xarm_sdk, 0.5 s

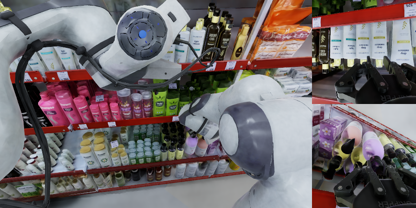R 491 -332 233, 28 11 -95, -41 91 -2, 30. L 495 -120 783, 91 -20 -36, 22 98 1, 38. Camera -47 -44 982, 74 -9 -67, -12 -99 0
right.set_servo_cartesian([491.3, -331.9, 233.0, -179.0, 17.4, -155.6])
right.set_gripper_position(290)
left.set_servo_cartesian([495.4, -119.6, 782.8, 179.1, 69.1, 166.5])
left.set_gripper_position(365)

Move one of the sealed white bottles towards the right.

right.set_servo_cartesian([490.3, -338.2, 230.8, -178.4, 17.7, -154.5])
right.set_gripper_position(0)
left.set_servo_cartesian([497.2, -101.5, 825.2, 179.6, 69.9, 168.4])
left.set_gripper_position(368)
